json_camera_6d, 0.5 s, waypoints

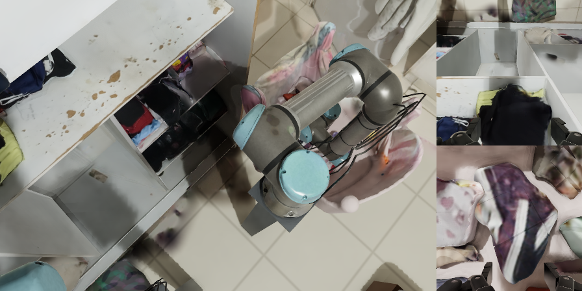R 452 -48 1708, 0 30 95, -73 -65 21, 67. L -471 142 594, -34 -2 94, -69 68 -24, 88. Camera 907, 0 -30 -95
{"right": {"position": [0.452, -0.048, 1.708], "rotation": [-0.681, 0.698, -0.222, -0.733, -0.649, 0.206], "gripper": 0.067}, "left": {"position": [-0.471, 0.142, 0.594], "rotation": [0.636, 0.732, 0.245, -0.692, 0.681, -0.241], "gripper": 0.088}}

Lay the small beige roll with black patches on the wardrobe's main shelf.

{"right": {"position": [0.469, -0.049, 1.673], "rotation": [-0.683, 0.696, -0.221, -0.730, -0.651, 0.207], "gripper": 0.013}, "left": {"position": [-0.471, 0.142, 0.594], "rotation": [0.636, 0.732, 0.245, -0.692, 0.681, -0.241], "gripper": 0.088}}
